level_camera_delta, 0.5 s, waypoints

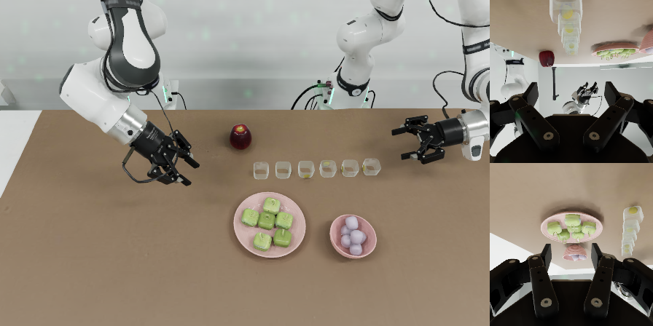R -118 704 482, 69 70 -21, 29 0 96, 54. L 451 741 618, -93 37 -3, 3 -2 -100, 88. Camera 880, 2 81 59, 100 -2 0

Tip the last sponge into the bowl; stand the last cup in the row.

R500500500500500500499 L501497507501500498499
